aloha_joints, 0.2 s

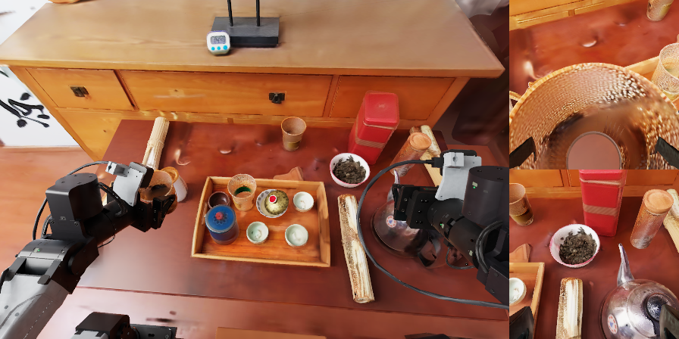R joints 11 50 57 -43 9 7, 280 -282 251, 81 0 -59, 0 -100 0, 79. L joints -1 49 38 -24 17 12, 290 257 176, 78 -30 -55, -36 -93 0, 74. Camera 13 -1 698, 56 6 -83, 6 -100 -3
[-0.015, 0.859, 0.658, -0.418, 0.292, 0.203, 0.76, 0.194, 0.878, 0.995, -0.754, 0.159, 0.118, 0.80]

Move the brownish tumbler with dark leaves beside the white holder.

[0.158, 0.844, 0.594, -0.413, 0.445, 0.324, 0.71, 0.194, 0.878, 0.995, -0.754, 0.159, 0.118, 0.82]
